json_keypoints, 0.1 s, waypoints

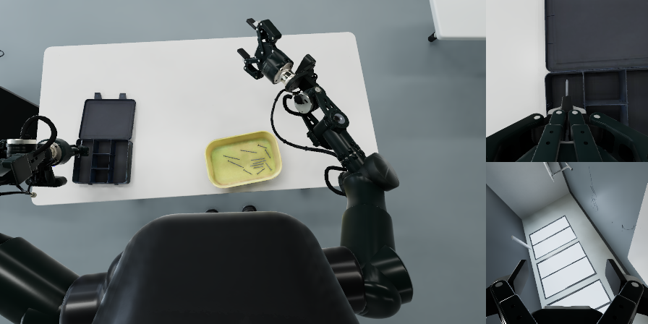R 597 -89 268, 81 58 -11, -35 32 -88, 88. L 362 474 80, 29 9 -95, -13 -98 -13, 2. Camera 135 -49 935, 16 -1 -99, -8 -100 0
{"right": {"points": [499.7, -157.5, 281.0, 615.8, -105.8, 315.2, 578.0, -71.2, 219.9]}, "left": {"points": [328.2, 463.8, 194.1, 361.0, 463.8, 78.1, 363.9, 485.1, 81.0]}}

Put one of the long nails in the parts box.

{"left": {"points": [328.6, 465.8, 185.0, 361.4, 467.9, 69.2, 363.3, 487.7, 71.8]}}
